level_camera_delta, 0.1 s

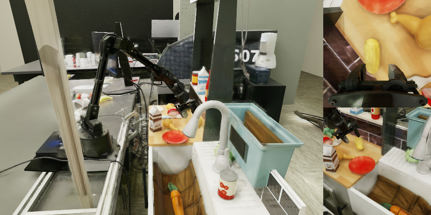R 110 353 814, 47 88 -4, -74 42 53, 41. Camera 543, -1 37 93, 100 2 0

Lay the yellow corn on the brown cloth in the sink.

R506497498501502498499
